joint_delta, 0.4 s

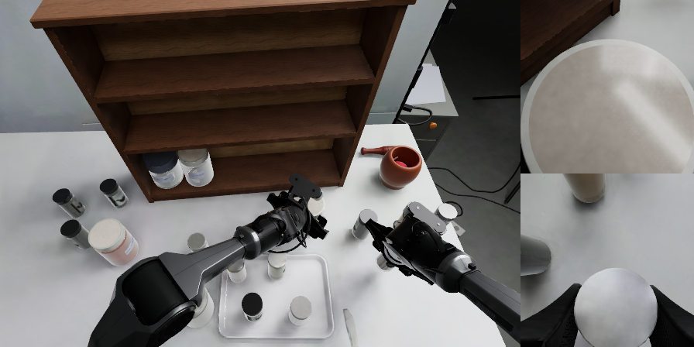R joints 22 80 -38 -29 47 87, 251 -309 105, 26 -30 -92, -81 -59 -3, 42. L joints -47 127 -94 28 23 -34, 386 -133 76, 51 -49 -71, -69 -72 0, 80. Camera 9 -3 778, 58 -2 -81, -6 -100 -2

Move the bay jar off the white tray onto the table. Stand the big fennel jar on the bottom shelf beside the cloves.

R518559517389512714458 L501497504509494497459
